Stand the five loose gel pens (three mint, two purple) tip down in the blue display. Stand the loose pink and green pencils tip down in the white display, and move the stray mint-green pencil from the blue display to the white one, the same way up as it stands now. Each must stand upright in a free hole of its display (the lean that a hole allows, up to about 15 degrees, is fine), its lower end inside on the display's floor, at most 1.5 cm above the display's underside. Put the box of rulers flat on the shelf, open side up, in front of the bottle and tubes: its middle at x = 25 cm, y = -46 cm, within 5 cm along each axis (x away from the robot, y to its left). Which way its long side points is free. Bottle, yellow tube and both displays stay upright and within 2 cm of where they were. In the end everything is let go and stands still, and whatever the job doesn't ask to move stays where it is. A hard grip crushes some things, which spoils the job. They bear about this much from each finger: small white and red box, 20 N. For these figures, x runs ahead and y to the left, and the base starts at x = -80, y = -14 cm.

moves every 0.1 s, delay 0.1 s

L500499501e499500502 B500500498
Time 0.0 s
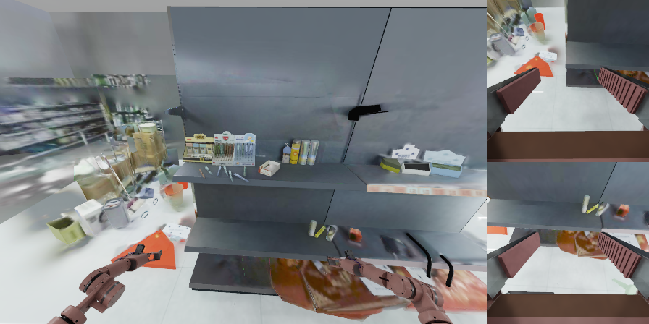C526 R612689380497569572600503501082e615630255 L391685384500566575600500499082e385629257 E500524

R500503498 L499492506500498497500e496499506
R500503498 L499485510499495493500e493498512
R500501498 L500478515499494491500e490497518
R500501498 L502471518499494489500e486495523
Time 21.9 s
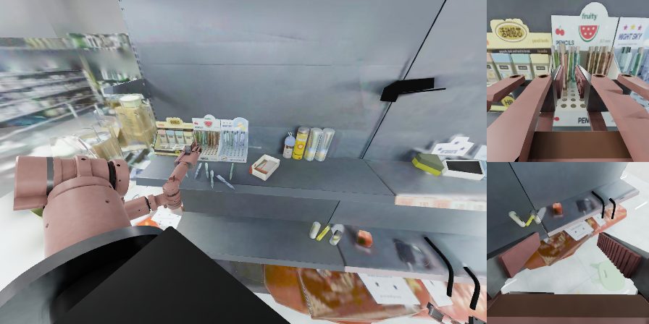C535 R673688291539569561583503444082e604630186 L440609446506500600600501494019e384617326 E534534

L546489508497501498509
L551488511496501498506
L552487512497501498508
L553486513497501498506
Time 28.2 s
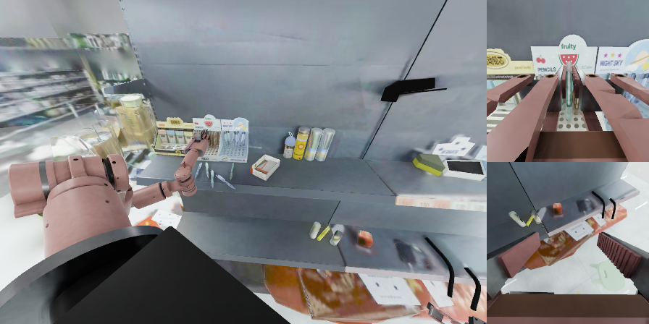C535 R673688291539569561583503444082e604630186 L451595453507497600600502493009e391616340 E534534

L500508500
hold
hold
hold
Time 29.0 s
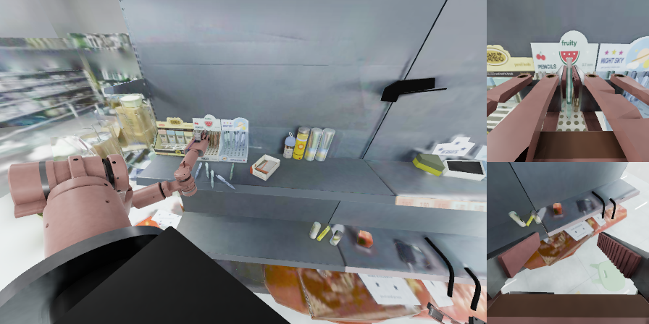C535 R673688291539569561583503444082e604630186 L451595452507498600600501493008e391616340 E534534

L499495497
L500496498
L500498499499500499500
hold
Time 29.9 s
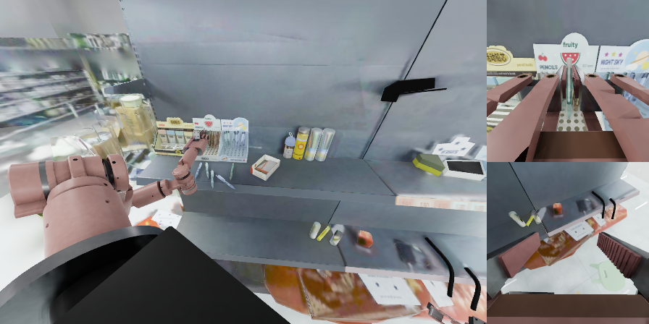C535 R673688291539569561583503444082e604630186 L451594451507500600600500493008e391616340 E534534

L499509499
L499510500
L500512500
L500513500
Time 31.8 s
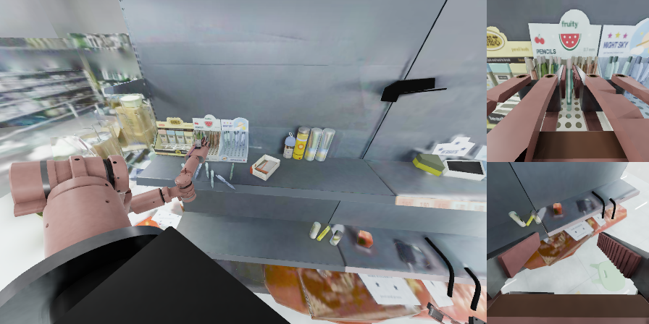C535 R673688291539569561583503444082e604630186 L451604451507500600600501493012e390618336 E534534

L499500484
L505503481493500501500
L511505479488500501500
L521506481481500500508
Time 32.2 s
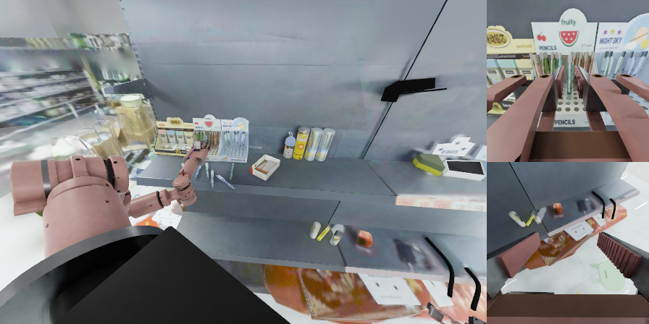C535 R673688291539569561583503444082e604630186 L452605444506507600600502494016e393619335 E534534

L528511483474500500508
L533508483472500499510
L535506484472500500506
L536503486473501499508
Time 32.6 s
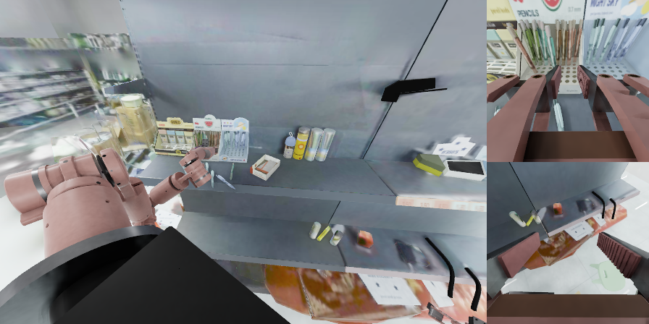C535 R673688291539569561583503444082e604630186 L462612436503547588600502495027e417619349 E534534

L533505486472500499506
L532505485472499500509
L532505485472500500506
L530506485473500500509e538458519
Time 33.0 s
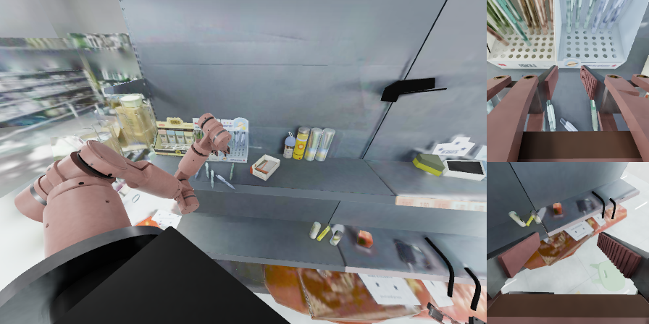C535 R673688291539569561583503444082e604630186 L475616428502581559600502495036e444604364 E534534

L529507485474500500506
L521504490482500500505
L513501494489500500500
L506501497494500500500
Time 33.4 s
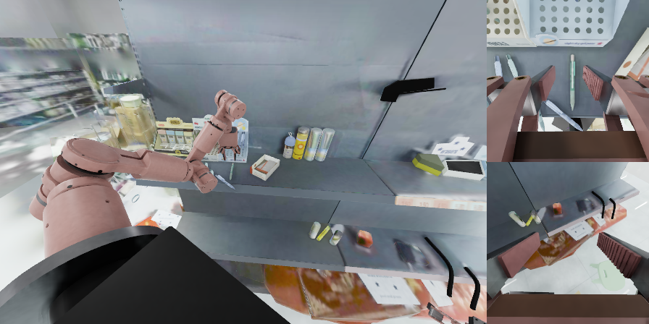C535 R673688291539569561583503444082e604630186 L485619423500596529600501495044e456589369 E534534

hold
hold
hold
L501509500494500501491
L502517501487500502491
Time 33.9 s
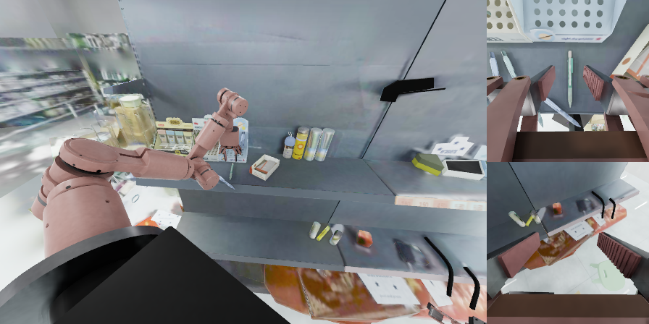C535 R673688291539569561583503444082e604630186 L486621422500597524600501495043e458586370 E534534

L502518502486500502485
L502517502487500501490
L501514501490500501492
L500512500494499501500
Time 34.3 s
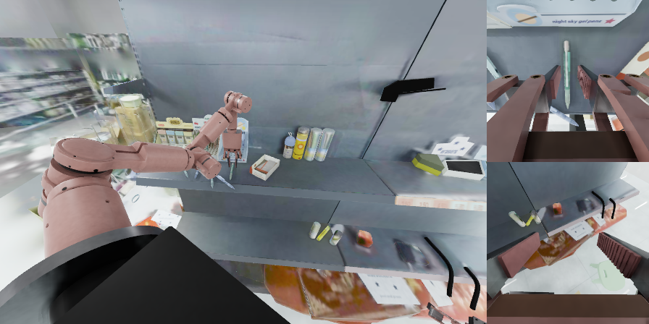C535 R673688291539569561583503444082e604630186 L487629422498600504600502494026e458579373 E534534

L500508500
L500505500
L500503500
Le495500503
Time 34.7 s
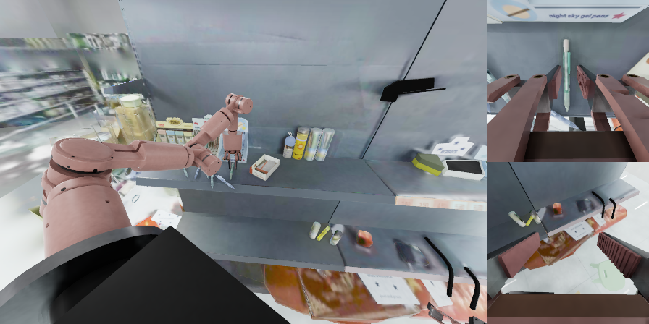C535 R673688291539569561583503444082e604630186 L487632422497600500600503495024e458577374 E534534

Le495500503
hold
hold
hold
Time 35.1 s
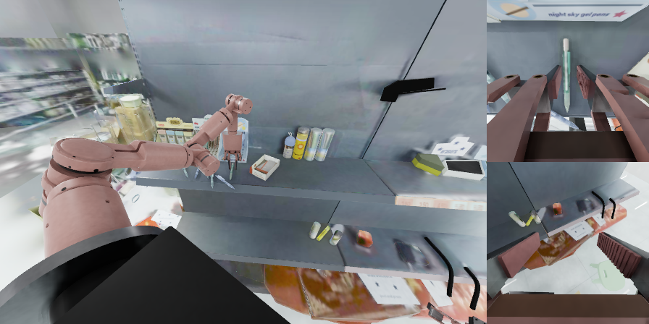C535 R673688291539569561583503444082e604630186 L487632422497600500600503495024e457577375 E534534

hold
L500501500
L500502500
L500503500
L500502500
L500502500
L500503500
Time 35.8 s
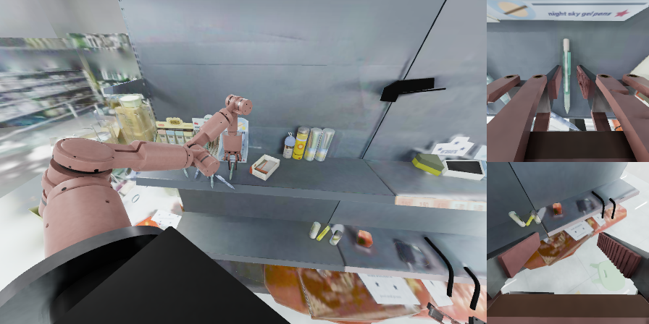C535 R673688291539569561583503444082e604630186 L487633422497600500600503495024e457577375 E534534

L500503500
L500502500
L500500500
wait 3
L500500500500500500484
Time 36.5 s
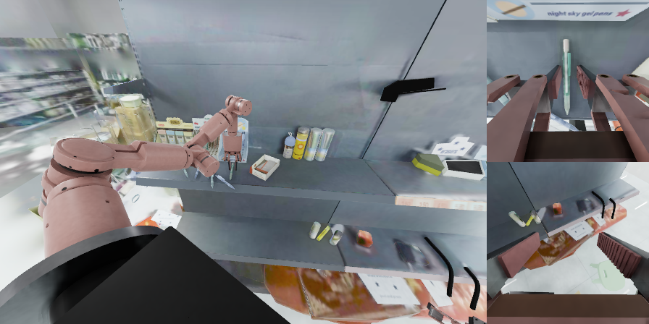C535 R673688291539569561583503444082e604630186 L487633422497600500600503495024e457578375 E534534

L500499500500500500484
L500499500500500500491
hold
hold
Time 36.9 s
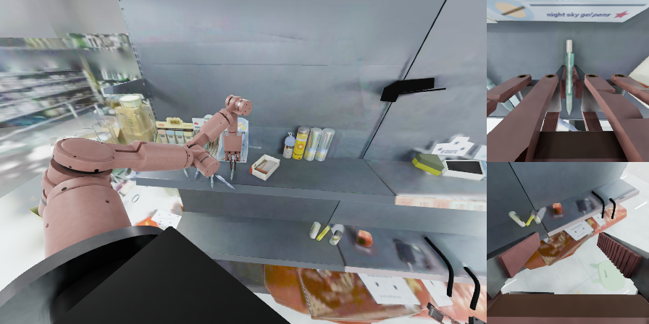C535 R673688291539569561583503444082e604630186 L488633422498600501600502495009e457577375 E534534

hold
L499487499502500500500
L497475499504500500500
L492474504511500499500
L487476508518501498500
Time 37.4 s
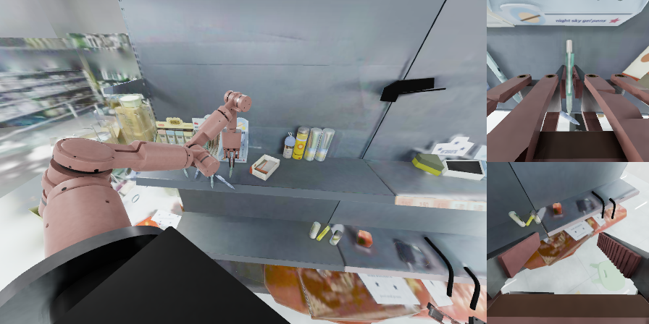C535 R673688291539569561583503444082e604630186 L486626423497600507600503495009e456579374 E534534

L483481510523501499500
L481481513526501499500
L480482512526501498500e469533494
L479483512526500498500e463531494
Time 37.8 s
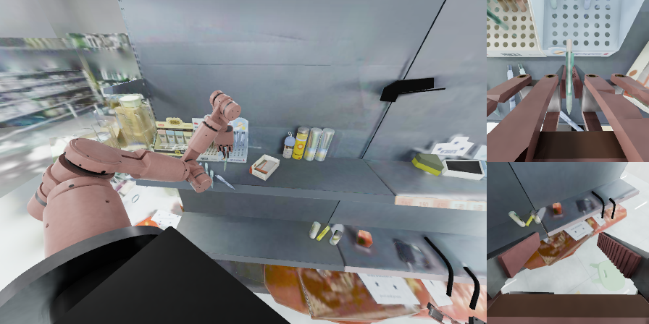C535 R673688291539569561583503444082e604630186 L479616428501591542600501495009e449592371 E534534

L479482512527501499500
L479482511526501500500
L479482511526501500500
L479483511526501499500
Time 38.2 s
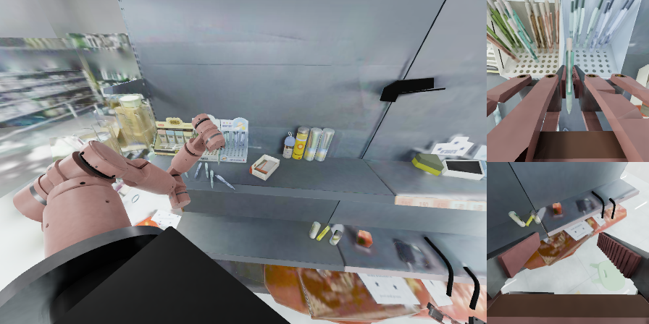C535 R673688291539569561583503444082e604630186 L470607434504566575600501495009e432605366 E534534

L478484510525501499500
L478484510525500500500
L482490513523500500500
L486495516521501500500
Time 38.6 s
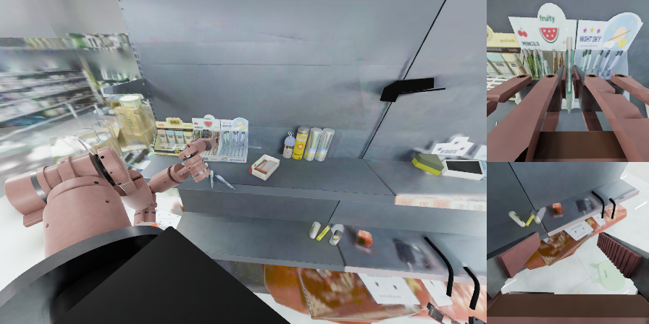C535 R673688291539569561583503444082e604630186 L462598440506530595600499494009e409614356 E534534

L491501518518500501500
L495507521515499501500
L498506516510499501500
L498504510506500501500e493497501
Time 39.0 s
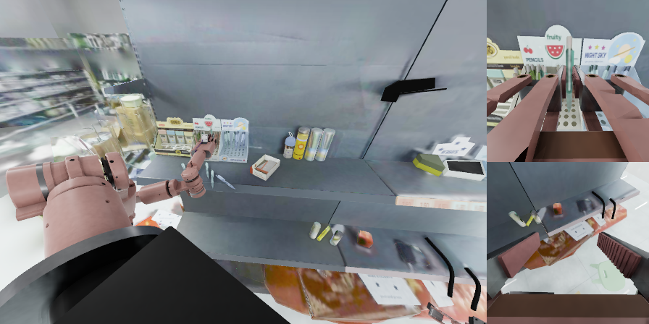C535 R673688291539569561583503444082e604630186 L460598448507504600600500493009e396615348 E534534

L500501505503500500500e495496502
hold
hold
hold
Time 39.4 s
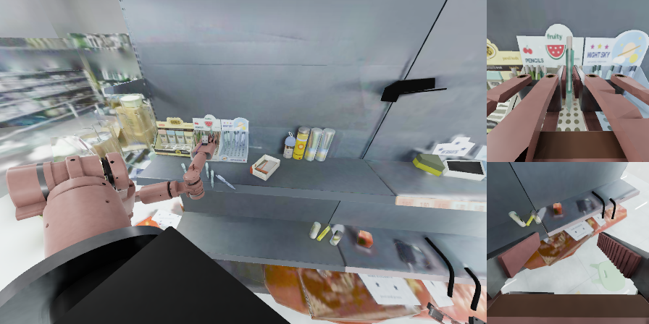C535 R673688291539569561583503444082e604630186 L459598450506500600600501494009e394614348 E534534

hold
L499504502
L499507504
L500509503
L500510502
L500511501
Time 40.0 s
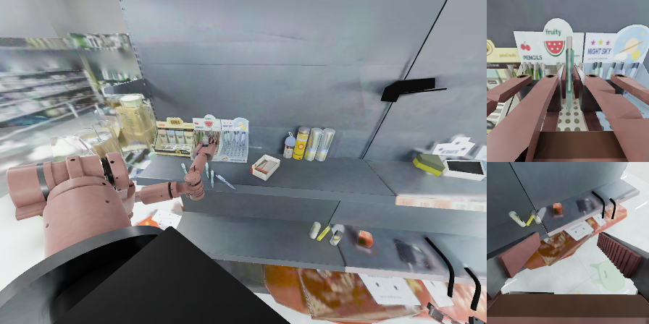C535 R673688291539569561583503444082e604630186 L460601451507500600600501493009e394614348 E534534

L500512500
L500512500
L500512500
L500511500
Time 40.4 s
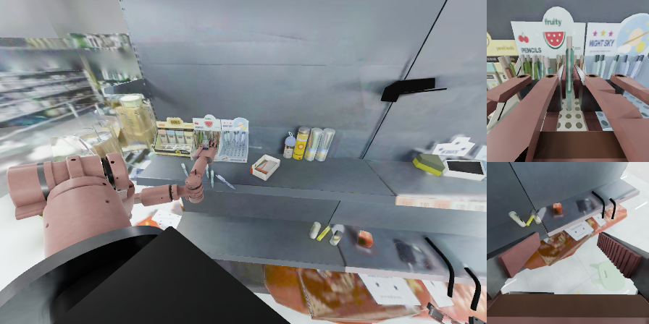C535 R673688291539569561583503444082e604630186 L459605451506499600600501494009e394615346 E534534

L500511500
L500508500
L500506500
L500504500
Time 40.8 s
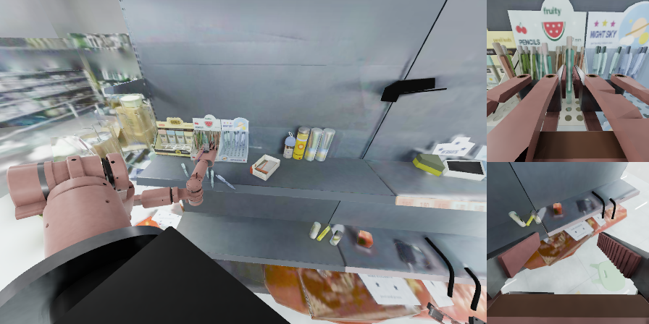C535 R673688291539569561583503444082e604630186 L459609451506499600600501494009e394616345 E534534

L500503500
hold
hold
hold
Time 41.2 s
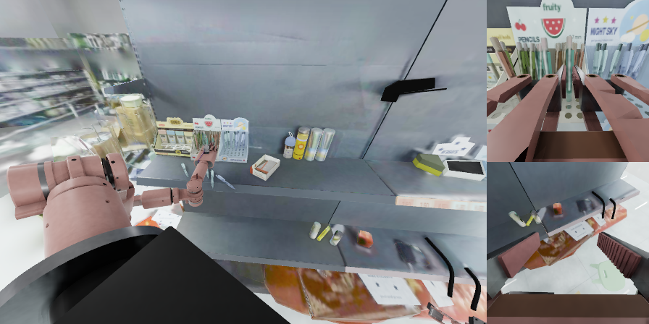C535 R673688291539569561583503444082e604630186 L459610451506499600600501494009e394616345 E534534

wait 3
L500500500500500500508
L500500499500500500508
L499500493500500500508
L499500488
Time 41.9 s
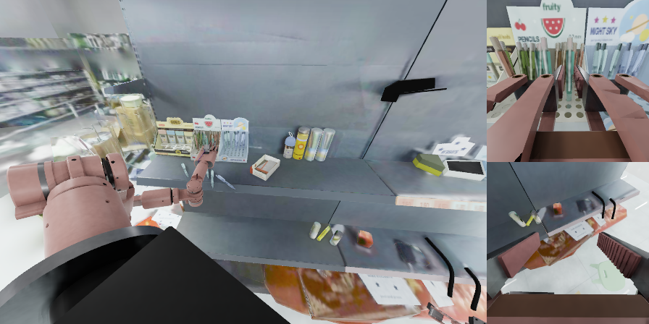C535 R673688291539569561583503444082e604630186 L460610451506500600600501494016e394616345 E534534

L499500483497500500500
L498501480494499499500
L497503482486497498506
L497505484480496497506
